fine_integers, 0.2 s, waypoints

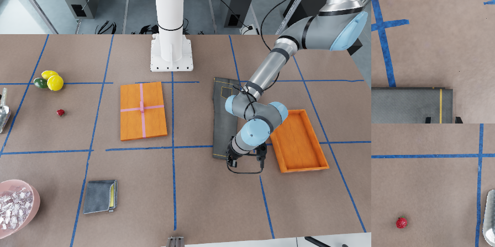R 438 -711 219, -5 12 -99, -2 -99 -12, 88. L 659 252 35, 0 0 -100, 98 -22 0, 33. Camera 848 4 825, -42 6 -91, 5 100 4
43783,-71132,21851,-30201,262,758,8760,65946,25192,3467,24502,19616,60,3263

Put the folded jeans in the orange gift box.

43784,-71126,21853,-30199,259,758,8760,65720,25076,1958,24530,19614,50,3219
